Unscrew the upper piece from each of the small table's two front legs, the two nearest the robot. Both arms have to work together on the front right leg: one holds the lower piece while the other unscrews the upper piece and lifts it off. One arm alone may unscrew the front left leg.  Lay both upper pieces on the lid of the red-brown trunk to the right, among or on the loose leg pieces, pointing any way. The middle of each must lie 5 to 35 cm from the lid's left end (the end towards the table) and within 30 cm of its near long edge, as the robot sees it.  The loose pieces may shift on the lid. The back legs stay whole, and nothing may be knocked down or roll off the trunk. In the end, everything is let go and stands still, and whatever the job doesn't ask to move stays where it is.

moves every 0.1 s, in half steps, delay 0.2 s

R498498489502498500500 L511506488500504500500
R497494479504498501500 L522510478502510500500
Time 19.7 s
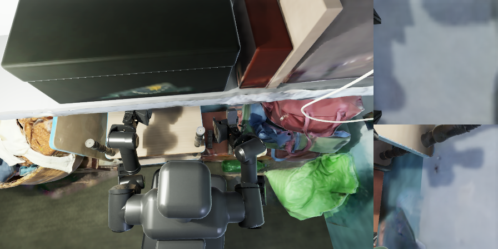C571 R547755355486557581599500517105e574752243 L434727379510529595599499489105e427751260

R496490458510496502500 L545522451504520501500
R491486442514492503500e552478412 L564532431504528499500
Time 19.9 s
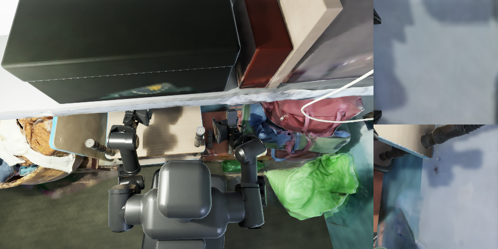C571 R546754354485556582598500518105e575752240 L436728377513528595599499486105e426752257

R492490422514492501495e560464387 L578542414504534499493e444506396
R490490411514490501495 L581544408504536499493e436496390
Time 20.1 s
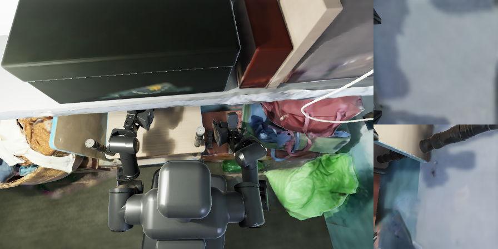C571 R545751349482550585598501521105e579750232 L443731370523526594597499476105e423754249

R482488403516488504493 L582550404502538500492
R480486401518488504495 L587548403502538499495
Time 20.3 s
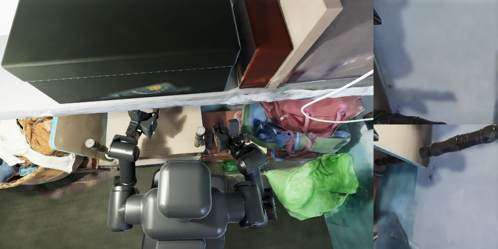C571 R544750343480545587597500523103e583747224 L449734363532524591594499467102e419754241

R468488400517488506494 L585548403503538497494
R460490400517486506500 L585550401503538497500
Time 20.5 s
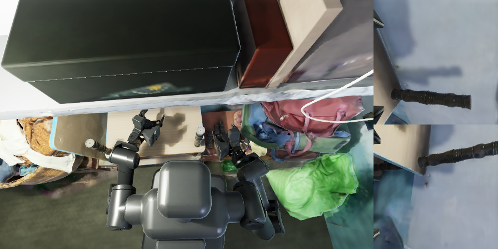C571 R542745332474535590596500528098e587739206 L460739351548522585587500451097e413752228

R446488407517484508494e515408409 L585550403502538499495
R438486413518484510500 L585552403502538499500
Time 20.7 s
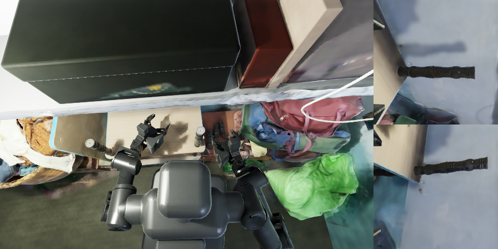C571 R539742324470527591595499532094e589730195 L469743341559520578580500439093e410750220

R434486425518486510494 L585550403503538497495
R434490431516486510500 L585550401501538496500
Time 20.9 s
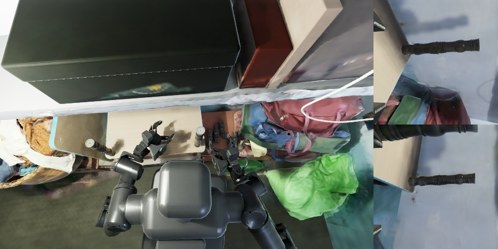C571 R533739316464517592593498537091e590722187 L477747332570518569570501429091e407747214

R439488444514488511495 L579546408499536496494
R445490456512488509500 L573542417499532496500
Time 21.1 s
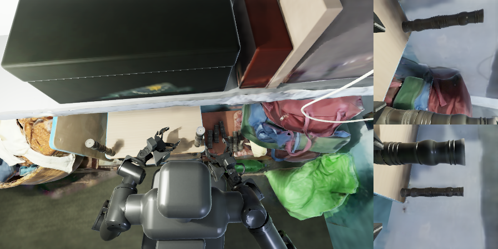C571 R526737309459509591591498541088e590719184 L486752322579516559560501420088e405745211

R458492469509492506500 L551532440501522496500
R470494479505494505500 L534522459500516498500
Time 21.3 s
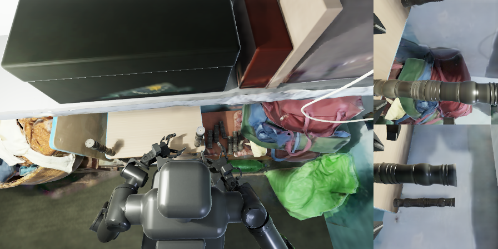C571 R521735305456503590590499544086e589717183 L493756313586515550550500414085e404744210

R486498490 L515510481500508500500
R495500497 L505502495
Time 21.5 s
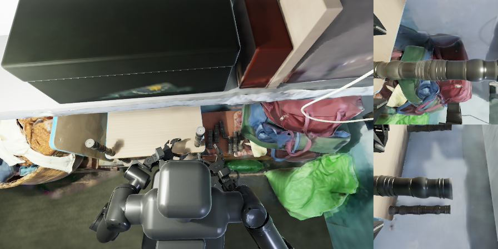C571 R518734302454501589589500546085e589717183 L497758309588514545545500411084e404744209

hold
hold
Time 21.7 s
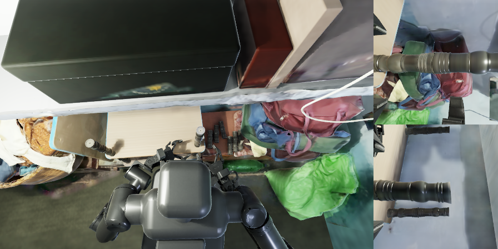C571 R517734302453500588588500547085e589717182 L497759308589514544544500410084e404744209

hold
R495500511502500500495 L511502505500500500495
R491498522502500500495 L522502513500500500495
R484498543500500500487 L539504526500500500488
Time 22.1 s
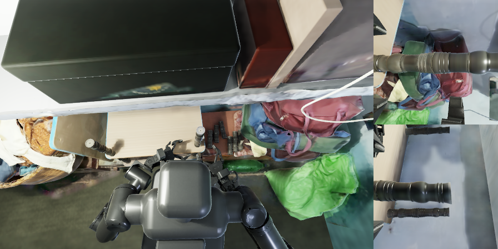C571 R517734302453500588588500547084e588719183 L498759308589514544544500410083e405744210

R478494557500500500490 L552504533500500500490
R477486562502500500485 L558504534500500500485
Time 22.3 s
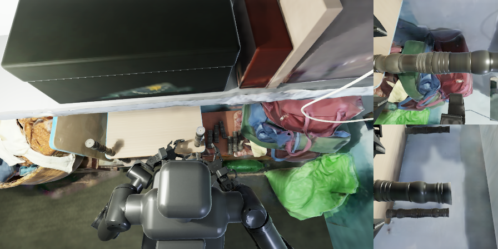C571 R515736306453501588588500547078e587723186 L502759311589514544544500410078e407747213

R475486564503500503490 L558504534500500498489
R480486551503500503489 L545504527500500498489
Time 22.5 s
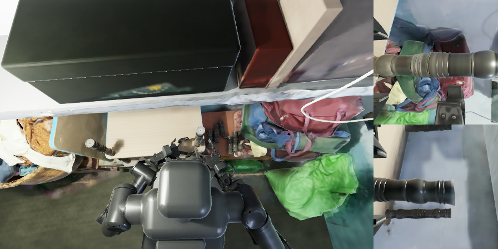C571 R514735311453502588588500547071e585728189 L506760314589514544544500410071e410749216

R485492538502500500494 L533504518500500500494
R493496519500500500460 L516502510500500500460
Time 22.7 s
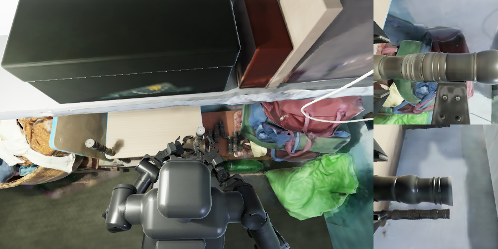C571 R511734316453501588588500547064e583734193 L511760317589514544544500410063e414751220

R496498507500500500460 L505500503498500500460
R498500501500500500460 L502500500498500500460
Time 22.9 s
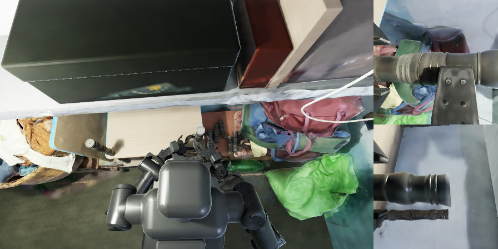C571 R510733320453500588588500547049e581737196 L514761318589514544544500410048e416752222

R500500500500500500464 L499500506500498500464
R500500500500500502464 L499500506500498500463
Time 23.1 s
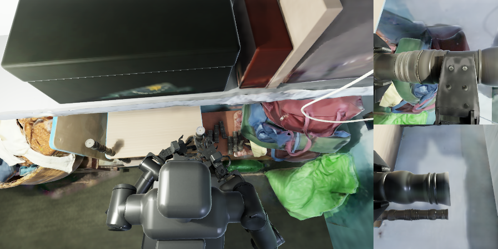C571 R510733320453500588588500547037e581737197 L515761318589514543543500410037e416753222

R498500501500500502464 L499500506500498500463
R498500500500492500490 L499500506
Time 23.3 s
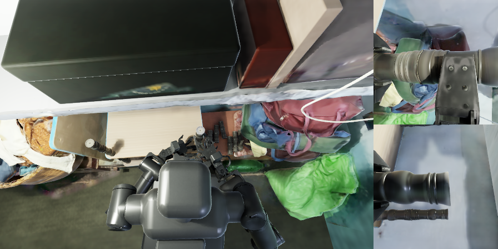C571 R510733320453500588588500547037e581737197 L515761318589514543543500410037e416753222

R498500500500486500490 L499500506
R496500499500470500490 L499500506
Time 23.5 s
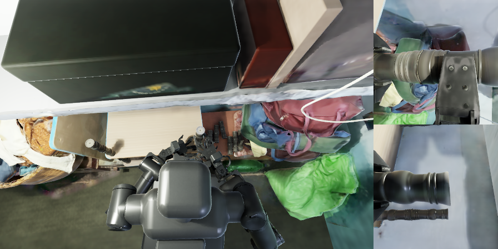C571 R510733320452500588588501548037e581737197 L515761318589514543543500410037e416753222

R497500497500458500490 L499500506
R497500497502450499490 L499500506
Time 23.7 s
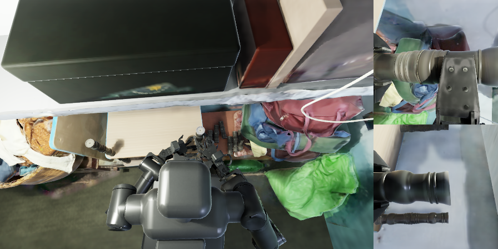C571 R510733320444500583583502556037e585737200 L515761318589514543543500410037e416753222

R497500497503448497490 L499500506
R499500498503448497490 L499500506e490498508
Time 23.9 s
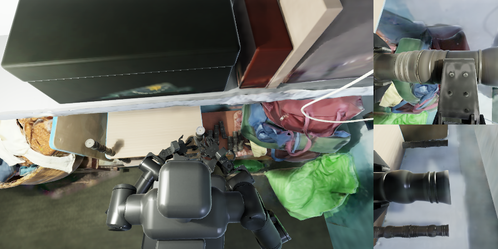C571 R509733319434500575575502566037e589737203 L515761318589514543543500410037e416753222

R499500498502446499490 L499500506e490498508
R499500498500446498490 L499500506
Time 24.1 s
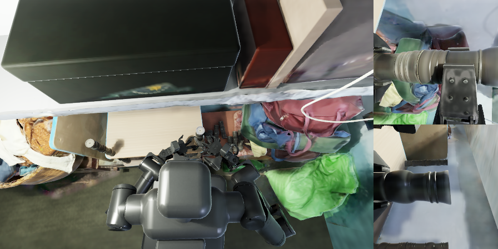C571 R509733319421500561561501579037e594736210 L515761318589514543543500410037e416752222

R500500498500448498490 L499500506
R500500498502448499490 L499500506
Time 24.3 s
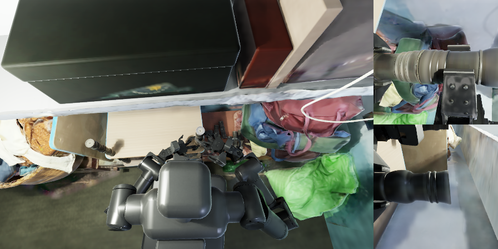C571 R508733318410499544544501590037e599736218 L515761318589514543543499410037e415752223

R499498498502448499490 L497500505
R500498500500446498490 L497500505
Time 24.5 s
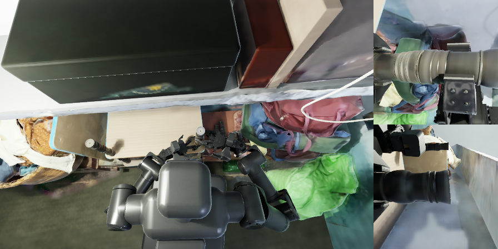C571 R508733317404500526526501596037e601736227 L515761318589514543543499410037e415752223

R500498500500446500490 L499500506
R500498500500448500490 L499500506
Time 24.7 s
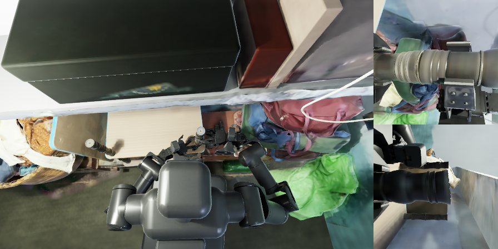C571 R508733317400500507507500600037e602737236 L515761318589514543543499410037e415752223

R500498500500448500490 L499500506
R502498500500448500490 L499500506
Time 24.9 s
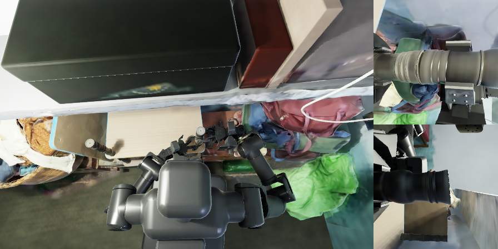C571 R508733316401500483483500599037e599737248 L515761318589514543543499410037e415752223

R502498500500448500490 L499500506
R502498500500450498490 L497500505
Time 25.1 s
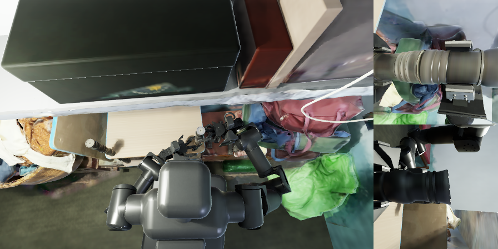C571 R508733315407499464464500593037e596738258 L515761318589514543543499410037e415752223

R502500500500452498490 L497500505
R501488502500466498490e486470567 L499500506
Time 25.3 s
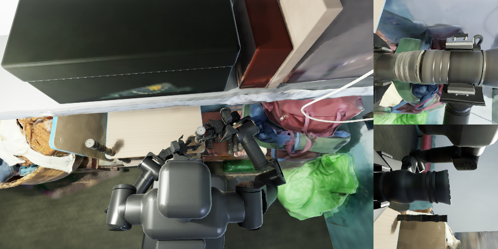C571 R509733315413499451451500587037e592737264 L515761318589514543543499410037e415752223

R499476504500480498490e507462549 L499500506
R499466504500492498490 L499500506
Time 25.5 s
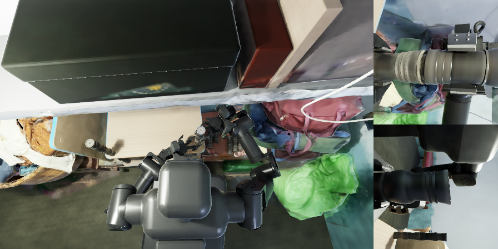C571 R509732314423499436436500577037e589735273 L515761318589514543543499410037e415752223

R499462504 L499500506
R499476504 L499500506
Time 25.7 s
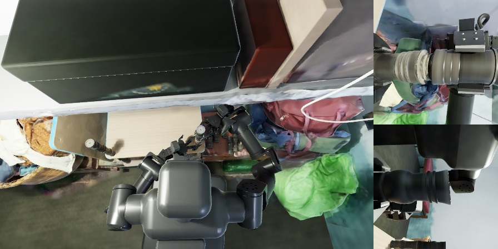C571 R509730314426499433433500574037e590733276 L515761318589514543543499410037e415752223

R501490502e511486507 L499500506
Re509488504 L497500505
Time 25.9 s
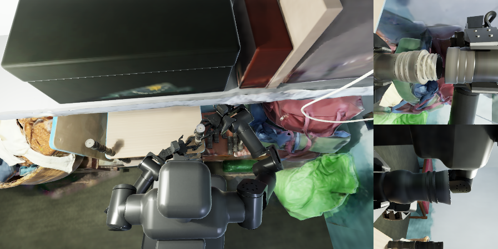C571 R509726315426500433433500574037e591731277 L515761318589514543543499410037e415752223

L499500506
L499500506
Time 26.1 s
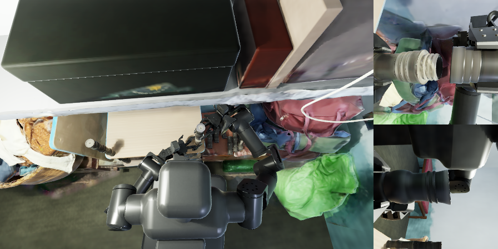C571 R509726315426500433433500574037e591730277 L515761318589514543543499410037e415752223

L499500506
L499500506
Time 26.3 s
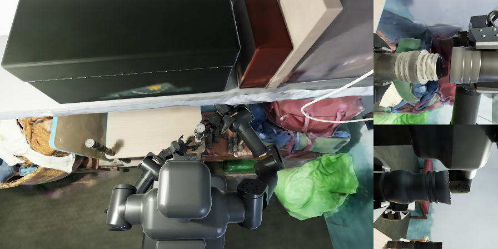C571 R509726315426500433433500574037e592730277 L515761318589514543543499410037e415752223

L497500505
L497500505
L499500506
L499500506
L499500506
L499500506
R510500500502506499490 L497500505500498500540
R520500503505512495490 L497500505500498500540
R547500503509524490490 L497500503500498500540
R567498505510534486490e590450441 L498498500500500500523
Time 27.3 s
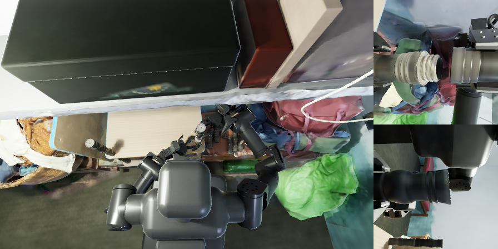C571 R511726316422502437437500578037e595728275 L514761318589514544544500410060e415752223

R583500505510542482490e602430425 L486496490500500500509
R587504504509544480490 L471494483
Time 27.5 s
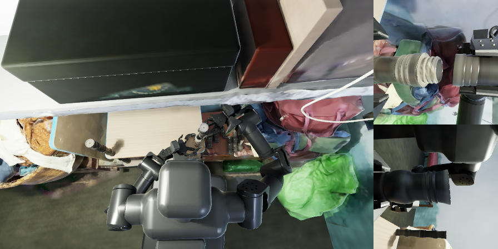C571 R517725317415508448448500585037e603724270 L514761319589514544545500410080e415752223

R584508501507544477490 L441492470
R578512500506544477490 L419486460
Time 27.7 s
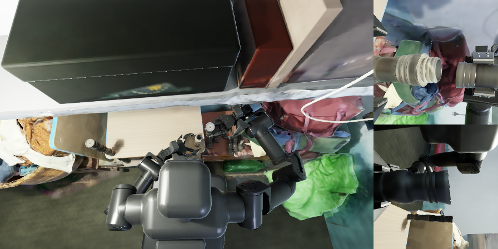C571 R523725318410514459459499591037e610718264 L513760318589514544545500410082e413751222

R566518497502542476490 L405482459502490500500
R559528493498542473490 L402476460502480499500
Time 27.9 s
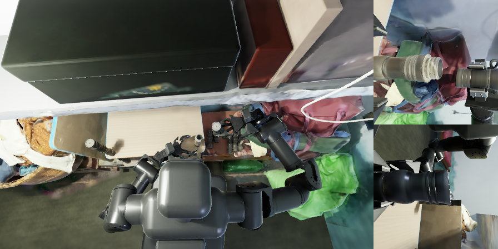C571 R532725320405521476475499597037e619708255 L506759314589514544544499410082e409748217

R550536489496542472490 L398472463501466496500
R543546483493540470490 L390466468503454495500
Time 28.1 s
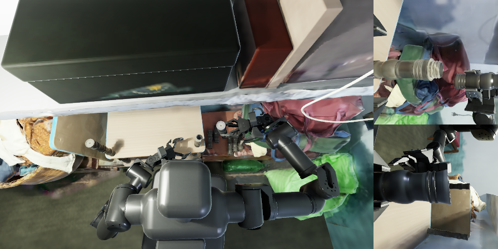C571 R540726322405531498497498600037e625686249 L494756310586513550551500414082e402741207

R538556478487538470490 L389464465503452495500
R533550483488540472490 L389464465503452497500
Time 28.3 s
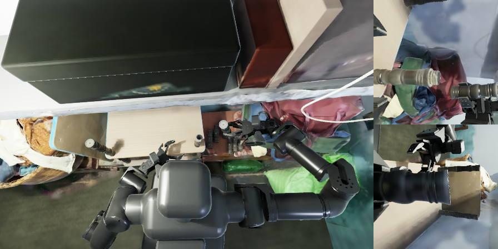C571 R544730322409540513513498599037e624666249 L482753307576510564564500424082e401733195

R526544488490542475490 L389466465505450497500
R522546487488542474490 L389466465505450497500
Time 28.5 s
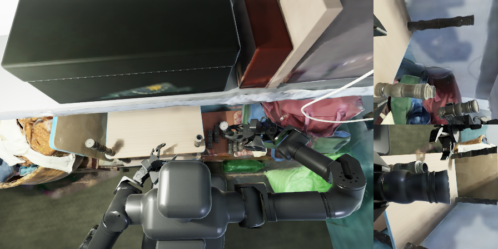C571 R547734322415547522524499597037e622657249 L473750305567508574574500433082e402727186

R518546486485540476490 L387466465503450497500
R516544485485540478490 L385464465504452499500
